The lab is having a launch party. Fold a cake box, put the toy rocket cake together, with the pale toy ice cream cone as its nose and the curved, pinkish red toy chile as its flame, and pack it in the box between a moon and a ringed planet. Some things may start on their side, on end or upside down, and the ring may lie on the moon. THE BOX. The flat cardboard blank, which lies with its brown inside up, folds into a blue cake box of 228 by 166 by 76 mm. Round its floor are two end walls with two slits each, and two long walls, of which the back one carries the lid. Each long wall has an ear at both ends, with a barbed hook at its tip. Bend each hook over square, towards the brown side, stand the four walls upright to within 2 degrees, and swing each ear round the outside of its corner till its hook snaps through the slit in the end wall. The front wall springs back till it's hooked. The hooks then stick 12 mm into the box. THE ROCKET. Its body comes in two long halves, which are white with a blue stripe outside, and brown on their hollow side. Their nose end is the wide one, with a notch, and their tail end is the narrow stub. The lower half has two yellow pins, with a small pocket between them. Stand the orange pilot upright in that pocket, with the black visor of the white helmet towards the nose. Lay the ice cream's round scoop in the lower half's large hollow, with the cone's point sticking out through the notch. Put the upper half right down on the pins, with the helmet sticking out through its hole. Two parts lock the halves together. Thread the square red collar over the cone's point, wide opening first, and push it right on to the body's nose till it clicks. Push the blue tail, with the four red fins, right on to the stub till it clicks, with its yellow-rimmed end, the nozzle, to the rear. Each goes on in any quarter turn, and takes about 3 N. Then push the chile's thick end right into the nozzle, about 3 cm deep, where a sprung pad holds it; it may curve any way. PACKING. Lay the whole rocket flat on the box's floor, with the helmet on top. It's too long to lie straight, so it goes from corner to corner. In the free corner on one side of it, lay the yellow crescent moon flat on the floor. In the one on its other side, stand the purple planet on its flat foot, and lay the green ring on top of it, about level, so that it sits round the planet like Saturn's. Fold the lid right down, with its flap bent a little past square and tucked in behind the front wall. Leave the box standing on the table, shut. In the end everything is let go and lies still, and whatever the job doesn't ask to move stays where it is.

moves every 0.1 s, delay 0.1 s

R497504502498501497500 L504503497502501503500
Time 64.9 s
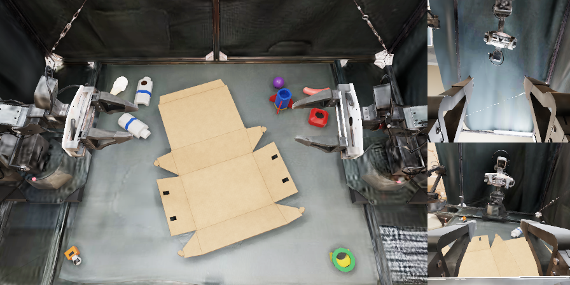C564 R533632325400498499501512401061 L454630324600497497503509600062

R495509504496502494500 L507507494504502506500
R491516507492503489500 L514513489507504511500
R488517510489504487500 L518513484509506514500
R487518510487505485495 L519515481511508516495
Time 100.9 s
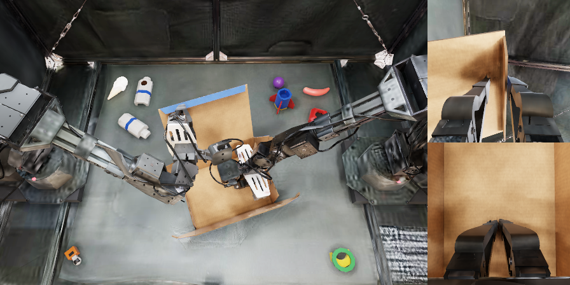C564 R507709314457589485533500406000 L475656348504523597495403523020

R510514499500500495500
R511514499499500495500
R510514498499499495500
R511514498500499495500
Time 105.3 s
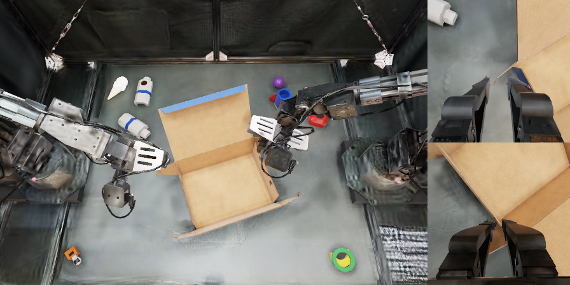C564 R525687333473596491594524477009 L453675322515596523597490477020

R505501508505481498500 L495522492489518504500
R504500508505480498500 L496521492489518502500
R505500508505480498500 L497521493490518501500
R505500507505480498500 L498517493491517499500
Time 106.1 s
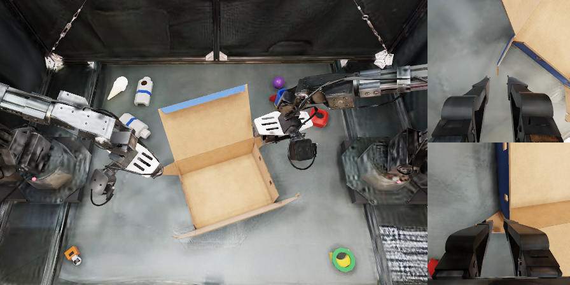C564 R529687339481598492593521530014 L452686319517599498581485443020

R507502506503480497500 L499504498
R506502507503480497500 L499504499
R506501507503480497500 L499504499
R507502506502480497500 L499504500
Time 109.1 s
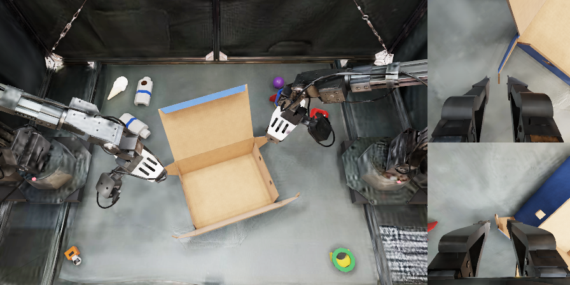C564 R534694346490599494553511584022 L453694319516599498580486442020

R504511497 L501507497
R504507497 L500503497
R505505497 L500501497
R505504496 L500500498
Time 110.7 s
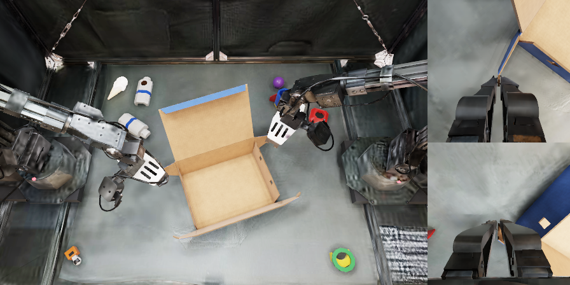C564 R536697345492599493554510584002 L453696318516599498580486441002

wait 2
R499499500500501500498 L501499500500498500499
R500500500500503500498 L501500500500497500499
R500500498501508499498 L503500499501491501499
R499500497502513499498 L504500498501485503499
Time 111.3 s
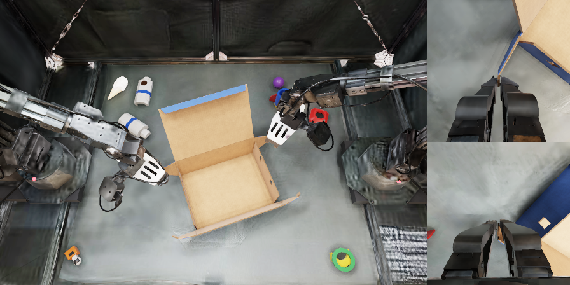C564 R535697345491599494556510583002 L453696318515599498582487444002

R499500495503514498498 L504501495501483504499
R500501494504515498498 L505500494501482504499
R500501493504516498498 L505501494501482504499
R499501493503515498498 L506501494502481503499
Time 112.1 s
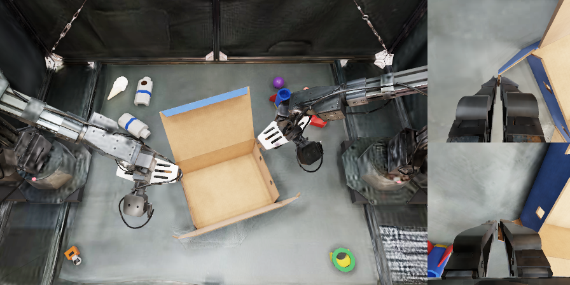C564 R535697342495600504585502553002 L455696316504600507599496490002

R499502495503517498498 L505502496502481503499
R498502495503516498498 L505502495502481503499
R498502495503516498498 L505501495502481502499
R498501495503516498498 L506501496502481502499
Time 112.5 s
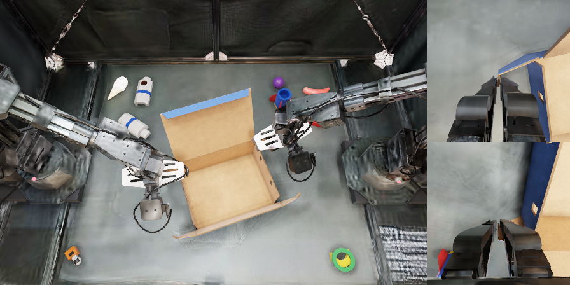C564 R535697341497600509594499533002 L457696315499600510599500515002

R498501494502516499498 L506501496501480502499
R498502495502517499498 L505502495501481502499
R498502496503517499498 L505502496502480502499
R497501496503517499498 L505502497502480502499
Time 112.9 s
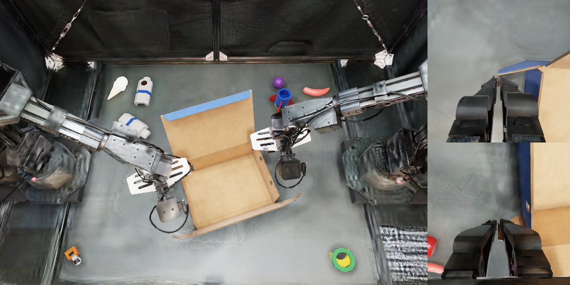C564 R534697340500599513599498512002 L458696314493599511592502540002

R498502496502517499498 L505502496501480501499
R498502495502517499498 L505502497501480501499
R498502495502517499498 L505502497502479501499
R498502495502517499498 L504502498502479502499
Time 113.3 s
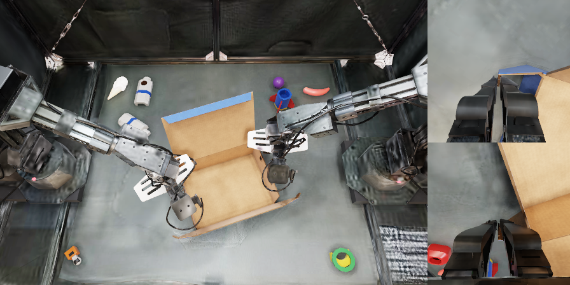C564 R533698339504599516599498490002 L460697313488599511579502562002

R497502496502517500498 L503502498501479501499
R497502496502517500498 L503502499501479501499
R498502496502517500498 L503501498501479501499
R498502496502517500498 L503502498502479501499
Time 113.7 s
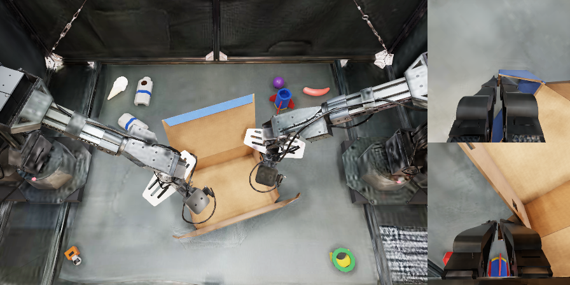C564 R533698338507598517595499469002 L461697313484598511560501580002

R498502497502514500498 L503501498501483501499
R498501497501510500498 L502502499501487501499
R499501498501506499498 L501501499501493500499
R500501498 L500500499500496500499
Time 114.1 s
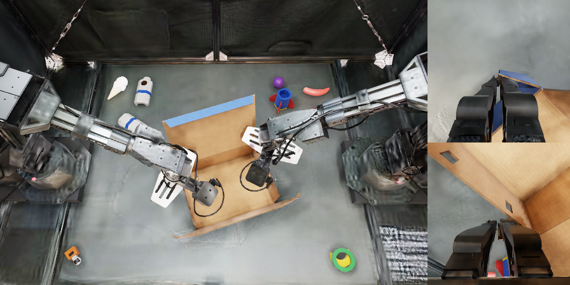C564 R532698337509598518589501454002 L462697312481598509544500590002

R500500499
R499499498 L500499498
hold
hold
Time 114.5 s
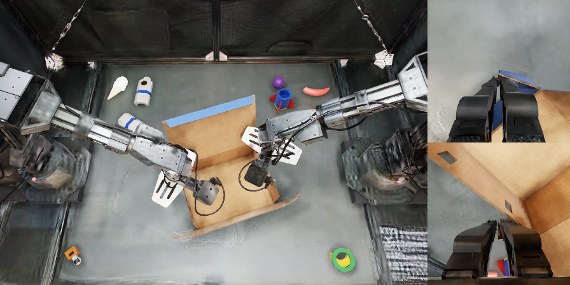C564 R533698337510598518588500453002 L462697312481598509543500590002

hold
hold
hold
hold
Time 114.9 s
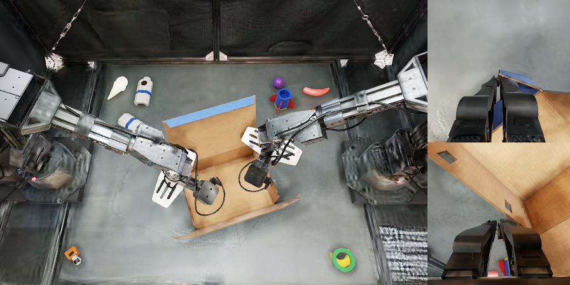C564 R533698337510598518588500452002 L462697312481598509542500591002

hold
hold
R499499501500500501514 L500500500500501500514
R499500501500500501507 L500500500500501500508
hold
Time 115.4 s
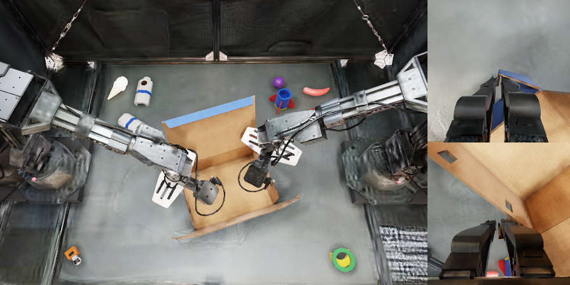C564 R533698336510598518588500452010 L462697312480598508541501591010

hold
hold
hold
hold
R501500501500500500510 L501500501501500500509
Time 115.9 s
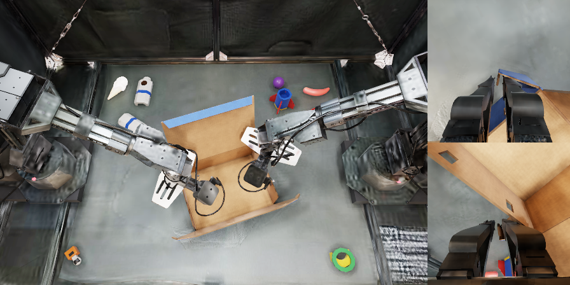C564 R532698336510598518588500452008 L462697312480598508541500591009

R501500501500500500510 L501499500500500499509
R500499500500500500506 L500500500500500499506
L501499501
hold
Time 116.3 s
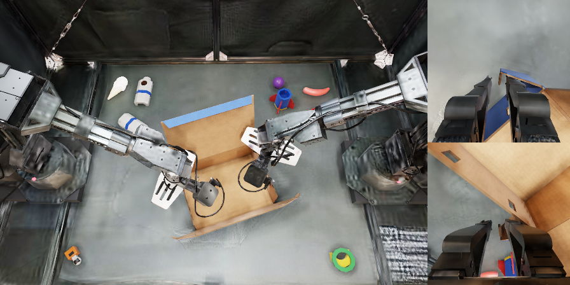C564 R532698337510598518588500452017 L462697311481598509542500591016

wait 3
R499493499 L501493501
R499487497 L502487501
R497477496 L503478498
R495471493 L506471496
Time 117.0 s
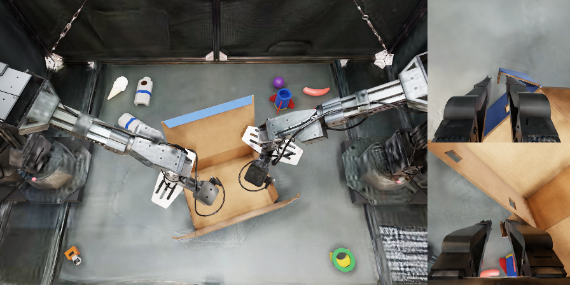C564 R533696337511598518588499452017 L463695312481598509542500591017

R495471493 L506471496
R494474492499497501500 L505474495499501500500
R495483495498493501507 L503483497499507500507
R495490497496488500507 L502490498498512499507
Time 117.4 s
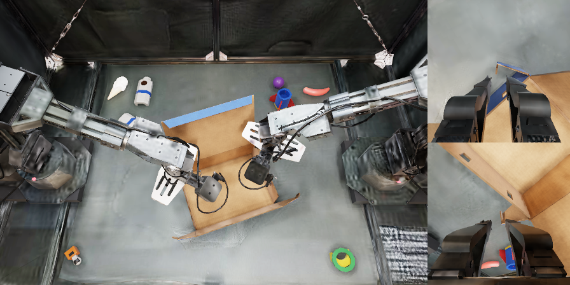C564 R532688335511598518588499453019 L464687312481598509543500590019

R495495499495484500510 L502496499497517499511
R496498502494482500507 L501498501496519498508
R496498504493482500511 L499500502497521499511
R496499504493482500508 L499501502497521499508
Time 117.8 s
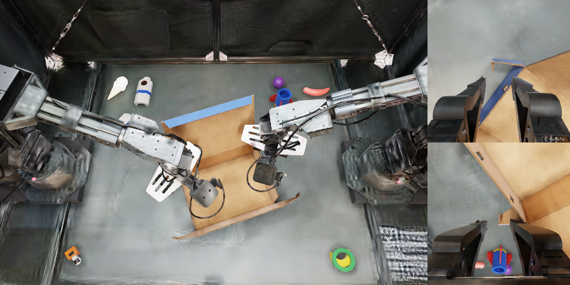C564 R531687334509599514596495473032 L465685312485598509561502579032

R497500503494481501511 L498502502497521499511
R496499503494481501507 L498502503498520499508
R497500503494481501510 L499501503498520499511
R499501503494481501507 L499501504498521499508
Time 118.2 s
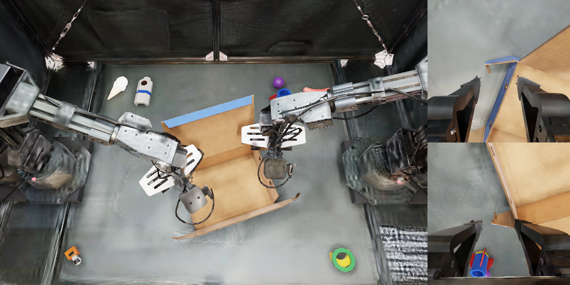C564 R530687335506600508600494499045 L465686313490599509580502560046

R498500503495481502511 L498502503499520499511
R499500502495481502508 L498502503499520499507
R499501502496485502507 L498502502499516500507
R500501502497489502500 L498502501499512501500
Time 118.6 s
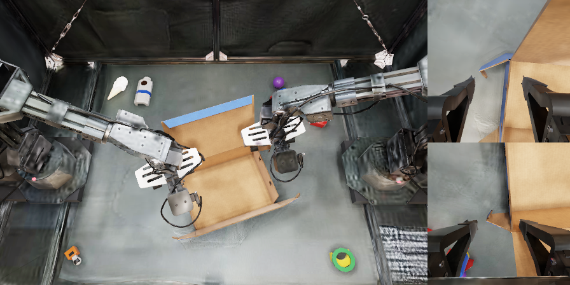C564 R529687336503600502597496524058 L466686315495599509593501538058

R501501501498494501500 L498502501499506501500
L497502500
R502500500 L497502500
L497502499
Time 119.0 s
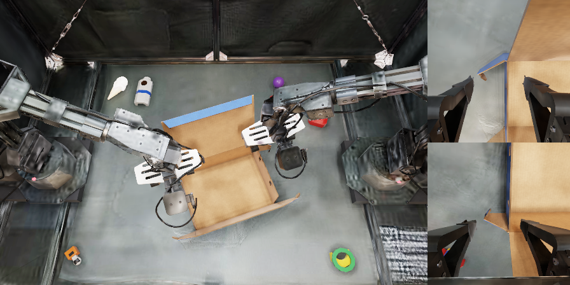C564 R528687336501600500595499532060 L466686315496600509595501531061

R502500501 L497501499
R502500501 L497501499
L497501499
L498501499
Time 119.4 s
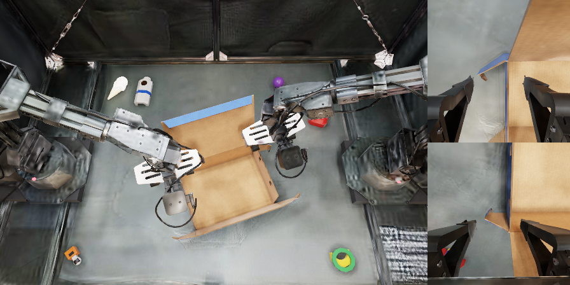C564 R528687336501600500595499532060 L465686315496600509595501531061

hold
hold
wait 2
R499505501 L500505499
R498508502 L499509499
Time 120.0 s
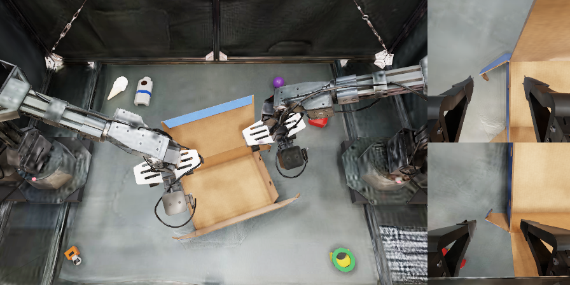C564 R529687336502600500595498532060 L465686315495600509595502531061

R498518502500499500500 L499517499501499500500
R498525502 L499523499
R499527501 L499527499
R500527501 L499527499
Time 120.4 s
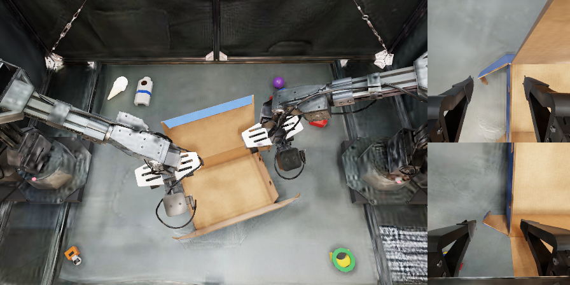C564 R528692337501600500594499533060 L465691315496600509595501531061

R500521500 L500522499
R500516500 L500516499
R498510499 L501510500
R496507498 L503507500
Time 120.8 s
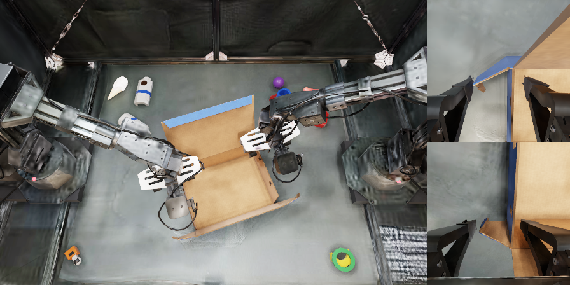C564 R528698337500600500594500533060 L465697315496600509595501531061

R496505495500500499495 L505505498500500501495
R496503493500500499495 L507503496500500500495
R495501490500500500492 L509501494500499500491
R494500489500499500494 L510502492500500500494
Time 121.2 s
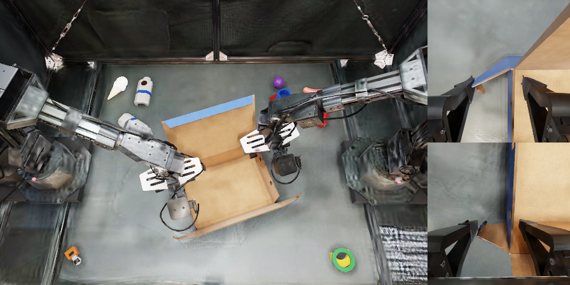C564 R528699336502600500595498532055 L466698315494599509595502531055

R493500488500499500490 L510501492500500499491
R493501489500499501493 L510500492500500499493
R492500489500499501491 L510500493500500499490
R492500491500499501493 L510500493500500499493
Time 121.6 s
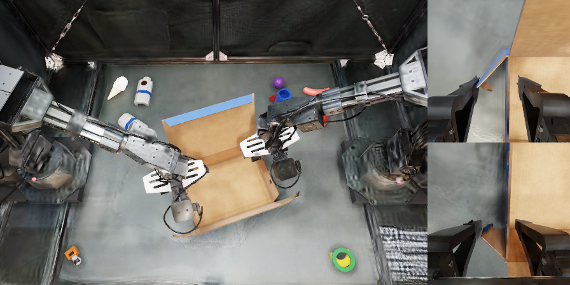C564 R528699334503600500595498533044 L468698313494599509595503532044

R491501491500500501493 L510500495500500499493
R490500491 L510500496500500499495
R488500492 L511500496
R487500492 L511500498
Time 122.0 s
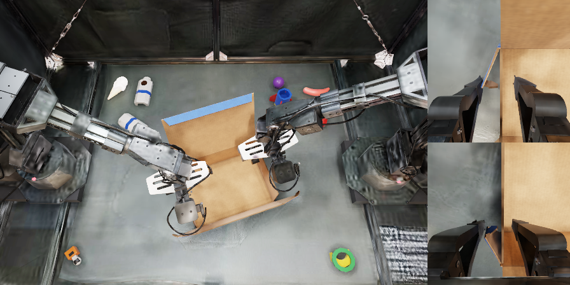C564 R526699332502600500595498532036 L470698313494599509595503532036

R487500493 L512500499
R487499493 L512500500
R489500493 L511500500
R490500494 L509500500
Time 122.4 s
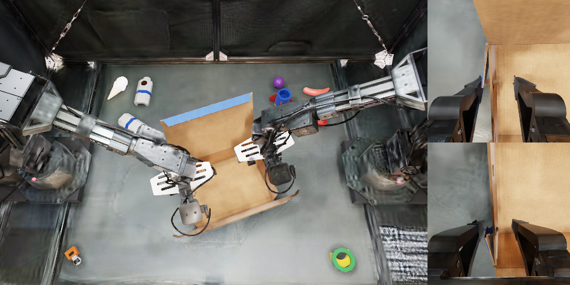C564 R524699331502600500595498532036 L472698312494599509595503531036

R492500495 L508499501
R492499495 L507500501
R493499494 L507500501
R493500495 L507499501
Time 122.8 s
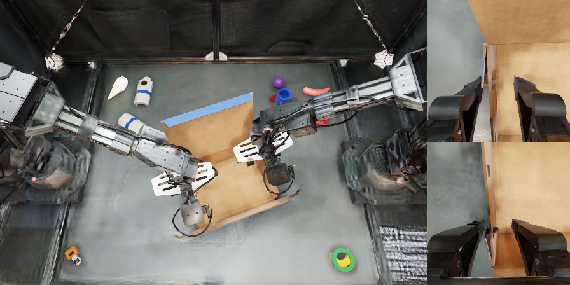C564 R524699331503600499595497532036 L473699312494599509595503531036

R493500495 L506500501
R492499495 L505500501
R494499496 L504499502
R496499497 L503499501
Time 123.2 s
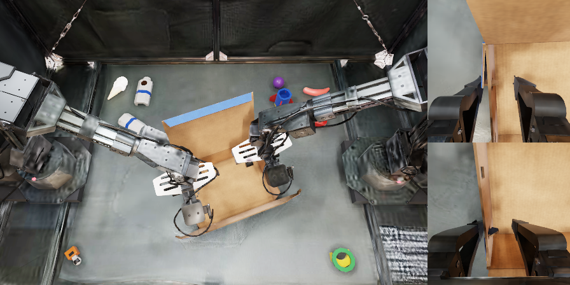C564 R523699330503600500595498532036 L474699312494599508595503531036

R496499497 L502499501
R497500498 L502499501
R497500498 L502499501
R497500498 L502499501
R497500498 L502499501
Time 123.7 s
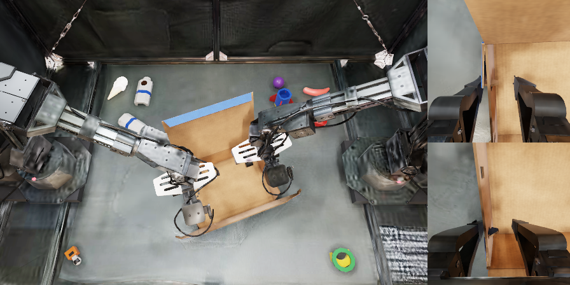C564 R522699330503600500595498532036 L474698312495599509595502531036

R498499498
R498499499
R501500499 L497500499
R502499500 L496500498
R504496501 L494497499
R505493501 L493494498
R504483501 L494484498
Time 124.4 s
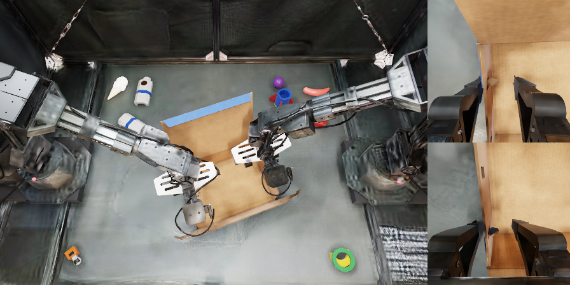C564 R522699330502600500595498532036 L474698312495600509595502531036

R505476501 L494476498
R504470501 L495472497
R504469501 L496469495500499500500
R509475495502506501500 L496476488501494499500
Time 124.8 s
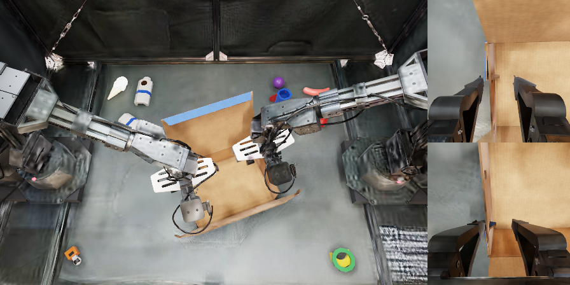C564 R523691329502600500594499533036 L474690313495599509595502532036

R514482488503512501500 L496483481501489498500
R520490482504516502495 L496491471502485497500
R527496480504519502495 L495494465503483496500
R529498481504520503500 L494498463503482496494
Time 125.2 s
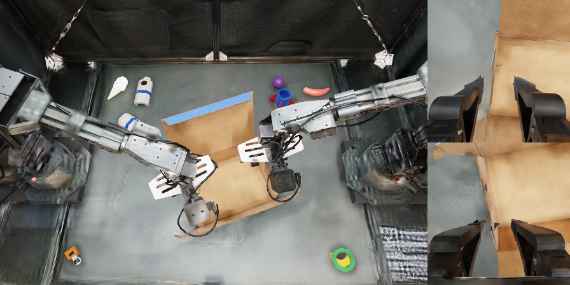C564 R526686323498600503599501517032 L474686308497599511588498548036

R530500482503519503500 L493501464503482497494
R529501484502519504500 L492502466502482497495
R530502486502520504500 L491503465502482496500
R530502487502520505495 L490503465502481495500
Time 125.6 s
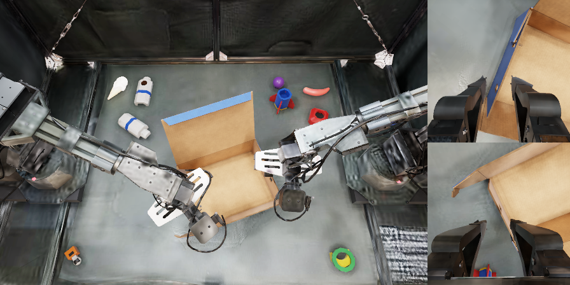C564 R534685315493600507599507492031 L474686298500599514572490568029

R530503489501519505495 L490503464502482495500
R530505491500519505495 L489502464502482495500
R529506493500518505500 L488503467502483495500
R521505497501512503500 L490502476501490497500
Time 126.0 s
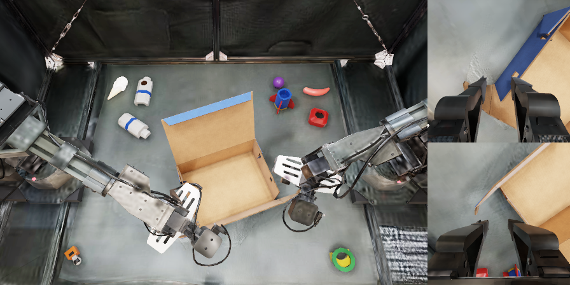C564 R543685309487599509593515467025 L472686287504598517552483584029

R518506499500509503500 L491501479501492498494
R516506501500510502500 L491502482501491498494
R515505501500509502500 L490502482501492498500
R513505502500507501500 L490502483501494498500
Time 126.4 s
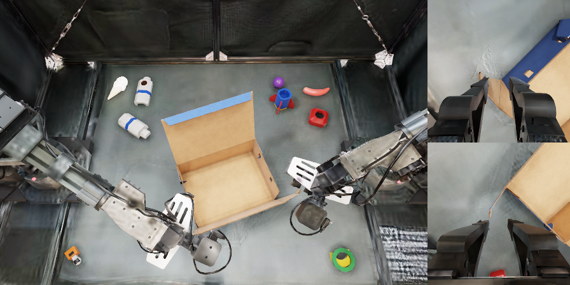C564 R548686307483598509587520455024 L471686281506598519539480590023

R512506503500506501500 L491502486501495499500
R510505504501505501500 L492502487501496499500
R509505504501504500500 L492502488501496499500
R508505504501503500500 L492502487501496499500
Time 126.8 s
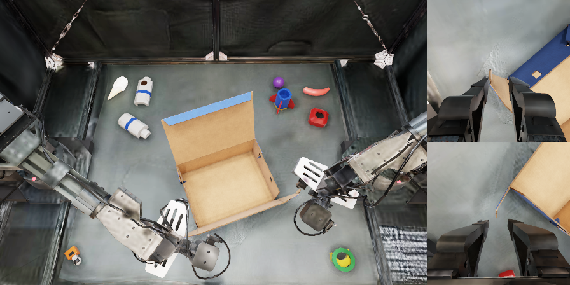C564 R550686306480598509583521449024 L470687278507598520532479593023

R507505505501503500500 L492502487501496499500
R506505506501503499500 L493501491
R505505506 L493502494
R505505506 L494502496
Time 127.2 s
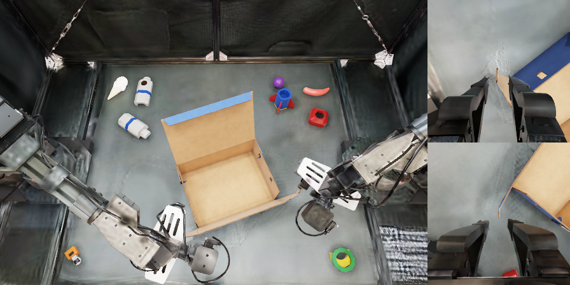C564 R551686305479597509582522447024 L469687276508598520527478594023

R504505506 L494502496
R504505507 L494500495
R503503505 L493501496
R502502504 L495501496
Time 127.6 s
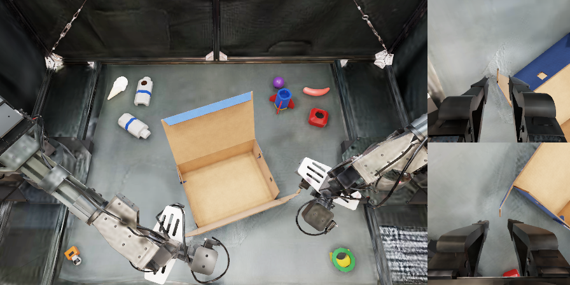C564 R552687306480598509582522447024 L469687275508598521527478594023

R501501503 L497501498
R500501503 L498501500
hold
hold
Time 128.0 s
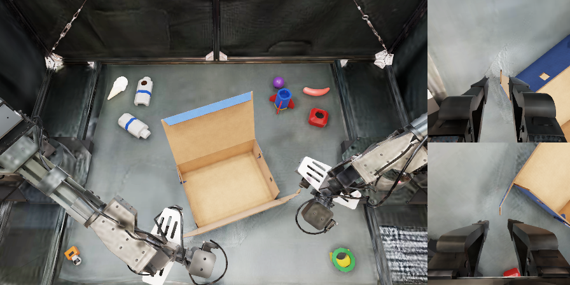C564 R552687307481598510582522446024 L468687274508598521527478594023

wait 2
R499504501 L499505503
R498508502 L499509505
R497516502501500500500 L501516507500501500500
R496521503 L502520509
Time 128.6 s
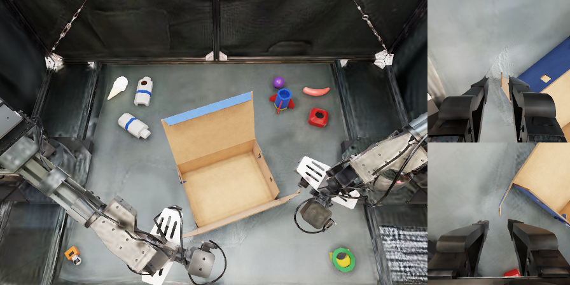C564 R552689307481598510581522446024 L468689275508597521528478593023

R495521502 L502521509
R496519503 L503519509
R498514502 L504513508
R498509501 L503508507
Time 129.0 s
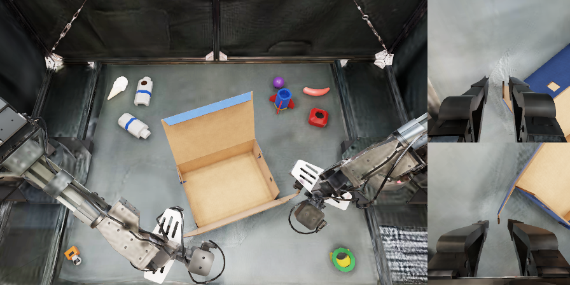C564 R550695308480597511582522447024 L468695276508597521529478593023

R500505500500501500495 L502505505
R500503500500501500495 L502503506
L503501505
R501502500 L503501505
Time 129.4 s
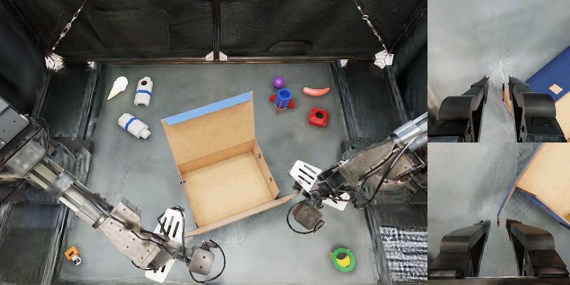C564 R550697308480597511581523446020 L468696276508597521529478593023

R501502500 L503501504
L502501505
R501501500500500499489 L502501504500499500486
R501501500500500500489 L501500502500500500486
R500501500500500500494 L500500501500500500492
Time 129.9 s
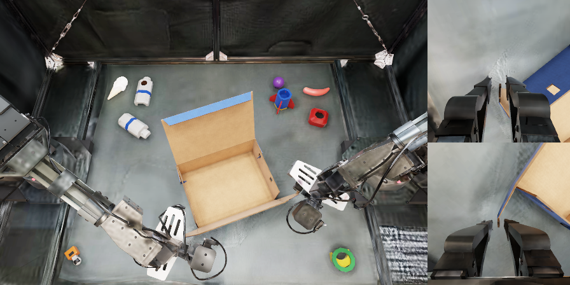C564 R550697308480597511581522446011 L468697277508597521528478593013

hold
hold
hold
hold
R501500500500500500494 L500500500500500500493
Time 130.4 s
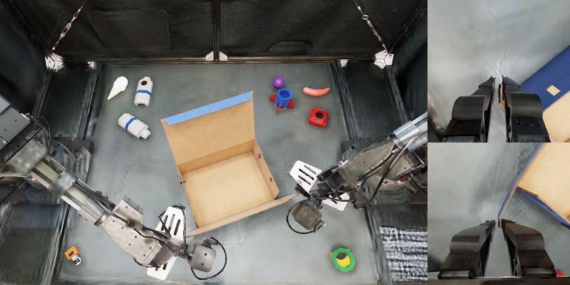C564 R550697308480597511581522446006 L468697278508597521528478593007

R500499500500500500494 L500499500500500500493
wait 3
R500499500501499500498 L500499500500501500499
R499499500501498499498 L500500501500502501499
R499499501501492498498 L501499501500508502499
